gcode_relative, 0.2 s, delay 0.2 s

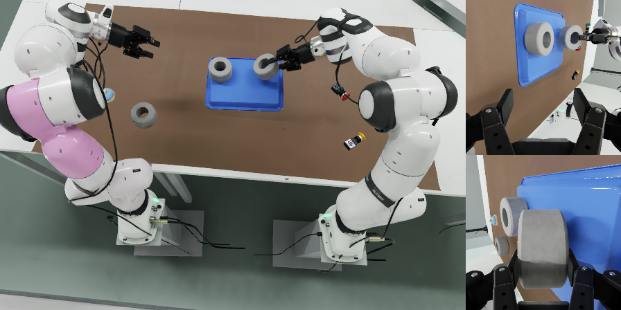R 578 -89 99, -6 85 -53, 4 -53 -85, 52. L 515 366 211, 6 -85 -53, 4 -53 85, 71. Camera -214 19 1117, 35 2 -94, 9 -100 1

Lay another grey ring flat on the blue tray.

T1 G91 G1 X-0.4 Y0.5 Z-0.2 A0.1 B0.0 C-0.3 S64.7
T2 G91 G1 X-28.3 Y16.0 Z-18.6 A10.0 B-1.4 C-4.9 S51.8
